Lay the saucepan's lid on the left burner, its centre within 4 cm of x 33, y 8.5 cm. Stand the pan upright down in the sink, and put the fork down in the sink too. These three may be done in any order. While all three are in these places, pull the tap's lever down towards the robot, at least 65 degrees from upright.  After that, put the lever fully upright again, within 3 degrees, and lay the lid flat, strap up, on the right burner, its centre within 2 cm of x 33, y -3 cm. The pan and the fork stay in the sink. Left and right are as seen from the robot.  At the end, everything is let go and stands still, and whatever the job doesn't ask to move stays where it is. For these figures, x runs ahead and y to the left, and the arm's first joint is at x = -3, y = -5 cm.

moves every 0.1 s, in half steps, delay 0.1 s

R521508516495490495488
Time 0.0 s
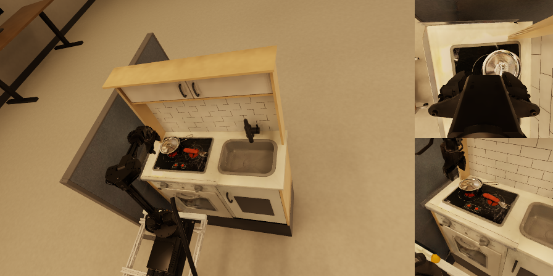C549 R370698415482595525469518407056

R547520531491482489488
R558528538489478487493
R566534539487478486500
R564532540487478486500
R564532540487478486500
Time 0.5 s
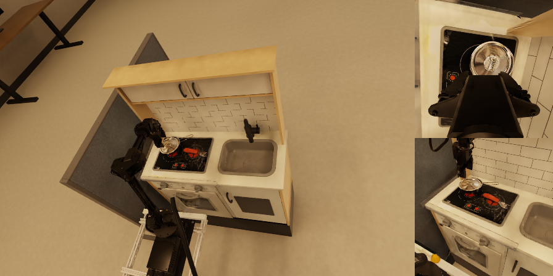C549 R379701423487598515494514401045

R562534538487478486500
R560532537487478486500
R542524522490488491500
R538524519493490494500
R538522519492486492500
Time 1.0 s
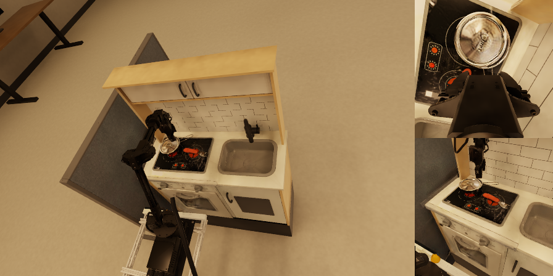C549 R388705431494600506515506401045

R540522519492488492500
R532520513493492494500
R523522508495496495500
R515524504
R512524503499498498500
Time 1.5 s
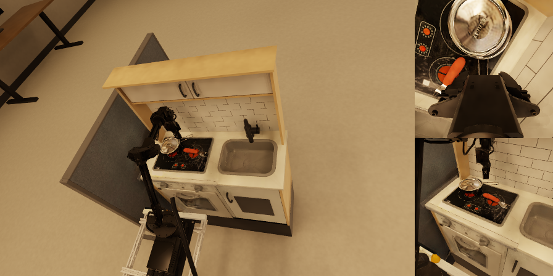C549 R392709434498600501522502403045

R514522504
R514522504499498498500
R514522504
R515520506
R513512506
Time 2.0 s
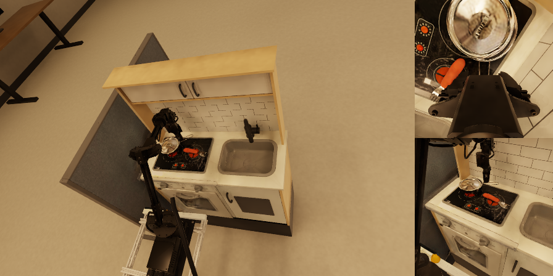C549 R393713434498600499525499403045

R512506503
R512506503
R512506503
R510506501
R506502500
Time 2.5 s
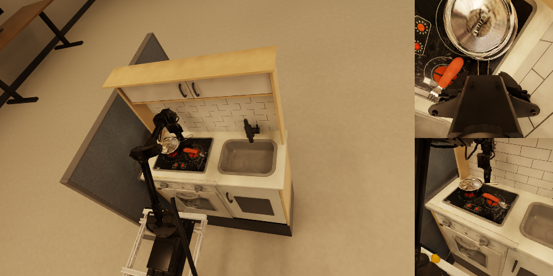C549 R394713435499600500524500403045

hold
hold
hold
R501526496
R500554492498498499500
R499550489494498500500
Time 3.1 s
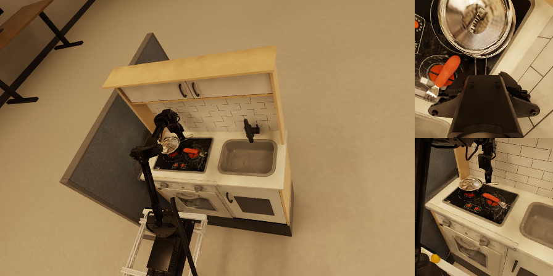C549 R394718435500600501525502403045

R498534491494500500500
R497514495498500501460
R499504496498500501460
R499504498498500499470
R499504496498500499480
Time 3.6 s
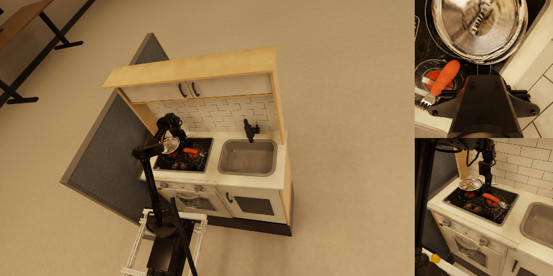C549 R394721435500600500525500403021

R499502496498502501480
R499504496498502501480
R498476499500500500490
R499452502502500501490
R499434502
R500422508
R502440509506502500490
R498468506
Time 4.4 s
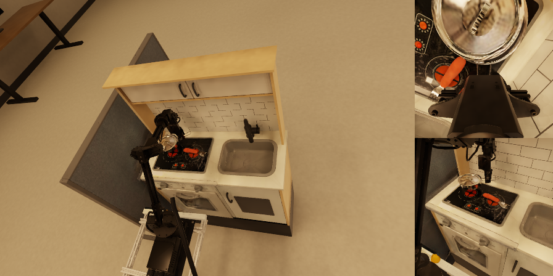C549 R394712434499600499525499403021

R499484502
R500486500
R499484502
R500486500
R501488502
R499490502
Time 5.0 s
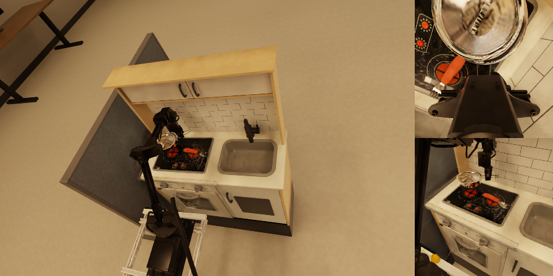C549 R394711434499600499525499403021

R499494502
hold
hold
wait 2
R505504474
R512506449
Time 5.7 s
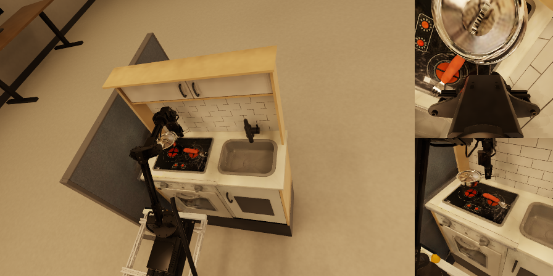C549 R394710433499600499525499403021

R520502443
R522498448502504501490
R519498460502522501490
R518500472500534500490
R516502478500540500490
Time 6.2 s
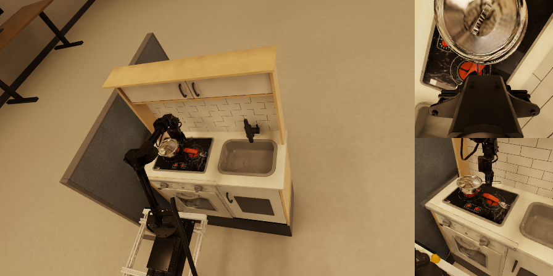C549 R399710422499600499513499401021

R519504476502540501490
R519504476502540499490
R521504477501540498490
R520504479500538500490
R520504479502538501490
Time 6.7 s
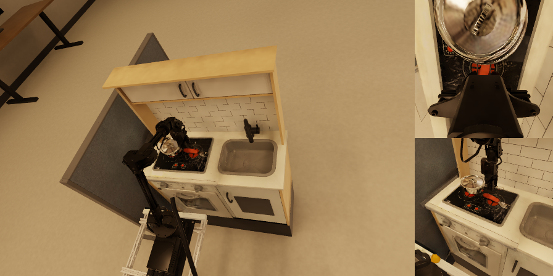C549 R404711416499600498473498404021

R521504477502540501490
R521504477500540500490
R522504479502540499490
R520504479502540499490
R521504477500540500490
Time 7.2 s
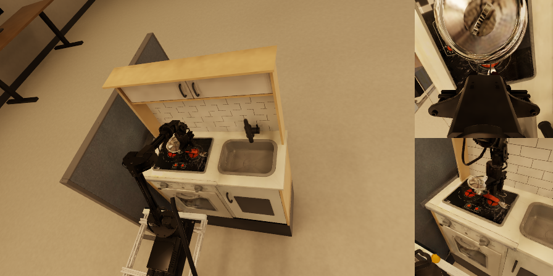C549 R408711411499600499444499417021

R520504479502540501490
R522504479502540501490
R522504479500540500490
R524504482502540501490
R522504481502540499490
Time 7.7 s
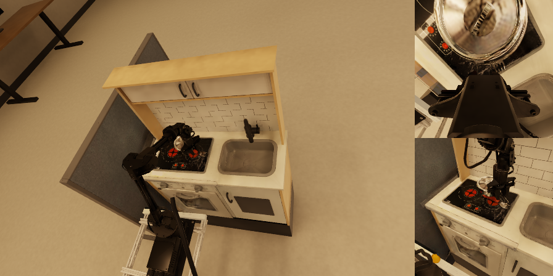C549 R414711406499600498419499442021

R524506482501542498490
R523504483500540500490
R523506483502540501490
R525506484502540499490
R527506484500540500490
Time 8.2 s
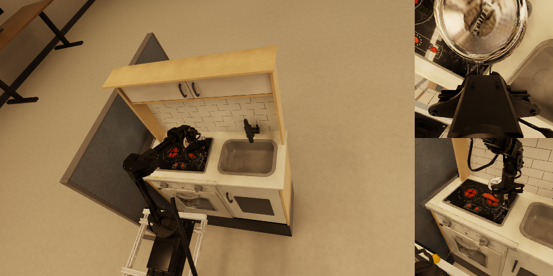C549 R419711402499600499403499475021

R524506488502540501490
R526510486500540500490
R526510488500540500490
R527510491500542500490
R529510493501542498490
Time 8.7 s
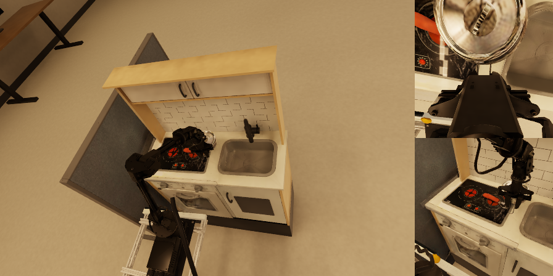C549 R425711399499600499401499511021

R529512493500540500490
R530510496502538501490
R531512494500540500490
R531512494500542500490
R530510496500542500490
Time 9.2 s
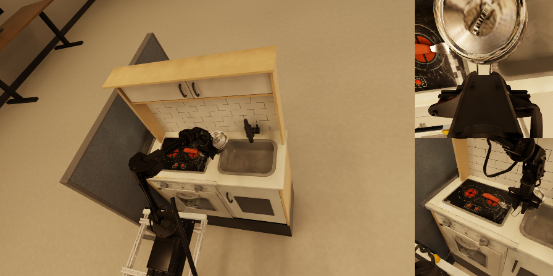C549 R432712397499600499411500545021

R530510496500540500490
R532510496500540500490
R532512496500540500490
R530512498500540500490
R530512498498540499490
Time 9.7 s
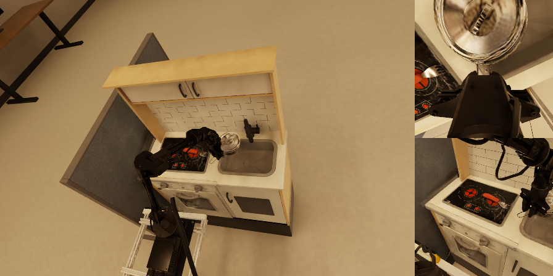C549 R439714396499600499433500574021

R530512496498540501490
R530514496499538502490
R530514496499540502490
R530512496498540501490
R528512495498540501490
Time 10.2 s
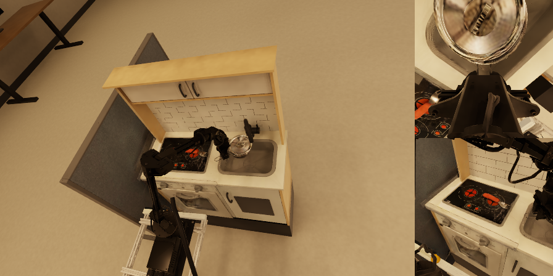C549 R447715396499600500467500594021

R528514495500540500490
R526516495499540502490
R524518496498540501490
R521524497498530499490
R519532499500520500490
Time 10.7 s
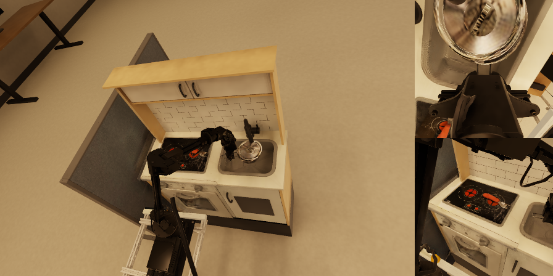C549 R453717396499600500496500600021

R512554495499512502490
R504570493
R496556491
R492552490
R495550495
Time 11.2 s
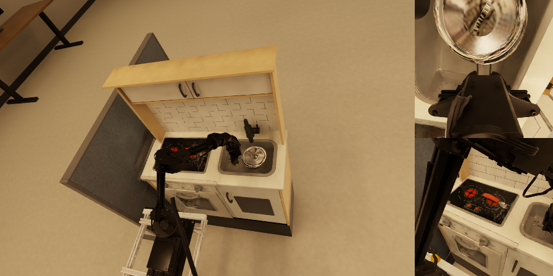C549 R455727395499600500501500600021

R497548495
R495542495
R497536495
R499532498
R498528499
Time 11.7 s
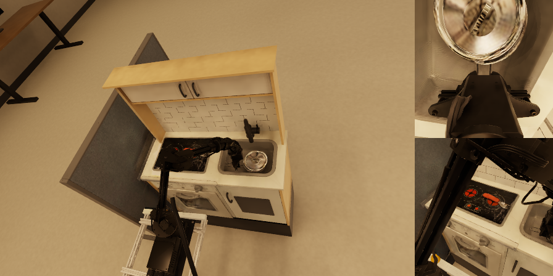C549 R455734394499600499501501600021

R500526500
R499526498500500500490
R500526500
R501522498
R499516498
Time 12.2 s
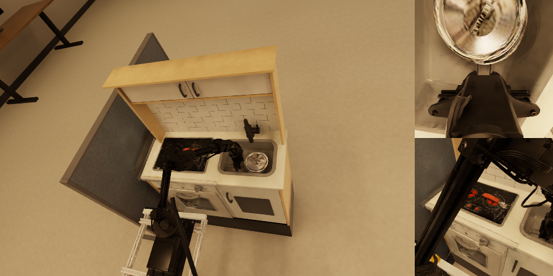C549 R455737395500600500501500600021

R498514499
R499512498
R499512498
R499510498
R498510499
R497508497
R497506497
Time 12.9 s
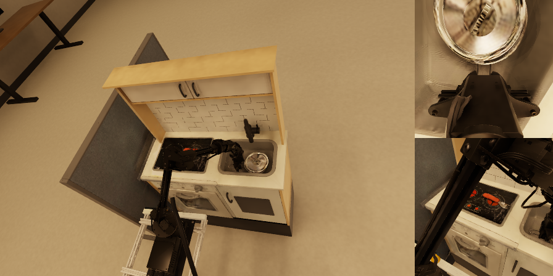C549 R455738395500600500501500600021

R499506498
R501504498
R498504499
R499504498
hold
R500502500500500500514
R500502500501500498511
R500502500500500500508
R498494499
R500494500
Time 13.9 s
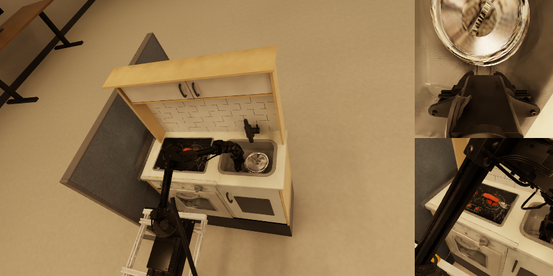C549 R455739395500600500501500600031

R500494500
R501466502508508502500
R501440502515516504500
R509430498521520506500
R518432496523522506500
R534458490516526510500
R547480486510528515500
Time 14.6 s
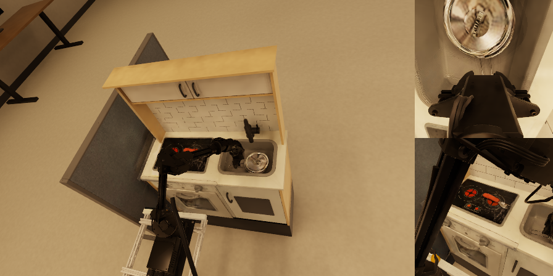C549 R459726394494598516522485596031

R560494485510530517500
R559502481510530517500
R539506486505520512500
R535506493505520512500
R532504503507520514500
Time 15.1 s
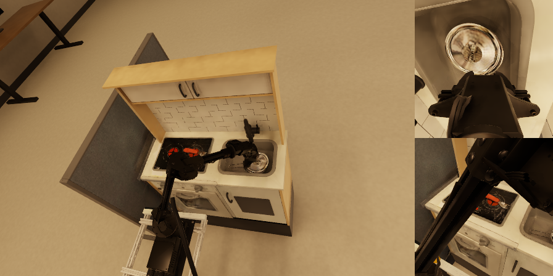C549 R469725392487596524540483590031

R528506503505518512500
R519512505499514510500
R509512513496508507500
R504512516497504505500
R502510517497504505500
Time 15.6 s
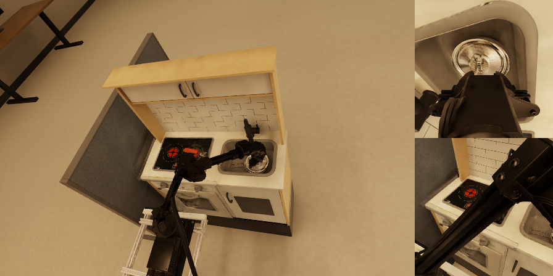C549 R474727393483595526552486584031

R502508517497504505500
R502508517495502505500
R500510516495502505500
R498506514
R495504509
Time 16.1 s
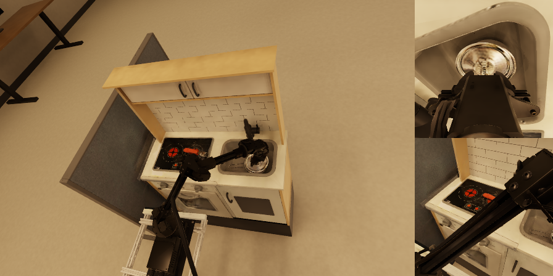C549 R475729395481595525556490582031

R497500505
R497498505
R497500505
R497500505
R497500505
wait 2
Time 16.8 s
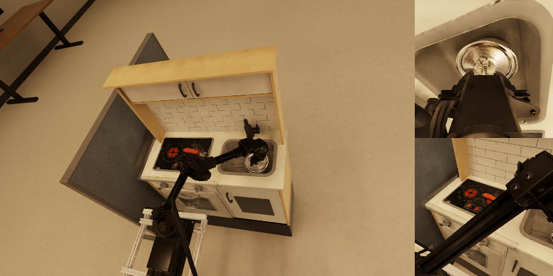C549 R475729396480595524555490583031

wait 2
R500506500
R500512500
R500514500
R500516500
R502514501
R502512501
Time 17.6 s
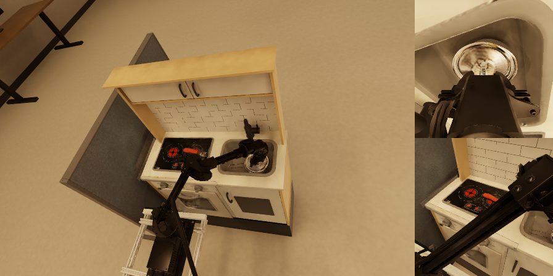C549 R474732396479595523556492583031

R502514501
R501514502
R501516502
R502516501
R500500500
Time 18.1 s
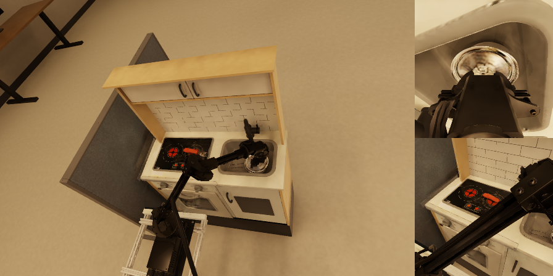C549 R475734396479595523556492582031

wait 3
R501502502500500500469
R502502501500500500469
R500504500500500500483
R500502500500500500495
R500502500500500500495
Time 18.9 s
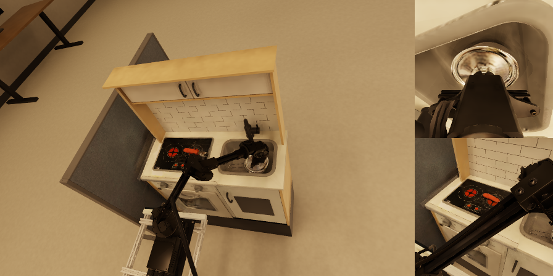C549 R475734396479595523556492582005

R500502500500500500495
R503478497
R504456493
R508428488
R513404483
R513428489
R512464493
R506484491
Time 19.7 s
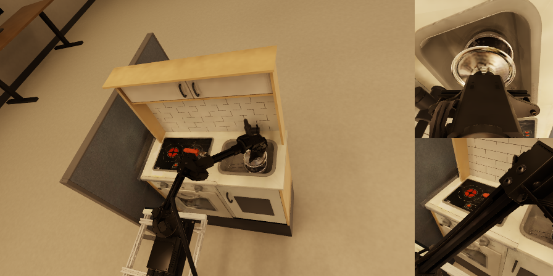C549 R475722395479595524554491584005

R504488493
R505490491
R503492490
R503492495
R503492497
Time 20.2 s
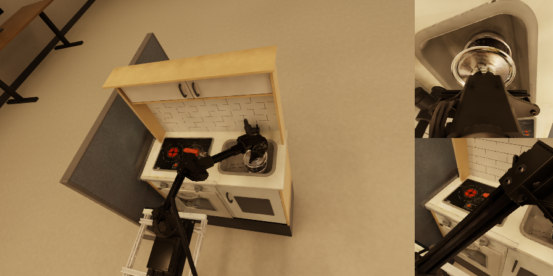C549 R475722394478595523554492584005

R502494499
hold
hold
hold
R487492480
R474486460
